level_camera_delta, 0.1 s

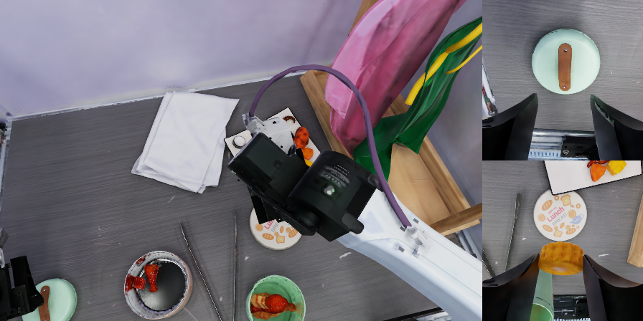R 75 546 180, -4 88 48, 95 -11 29, 49. L -428 667 10, -7 96 28, 96 -1 27, 57. Camera 769, 0 90 43, 100 0 0

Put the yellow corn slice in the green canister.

R488499426492449501457 L500500500500500500501
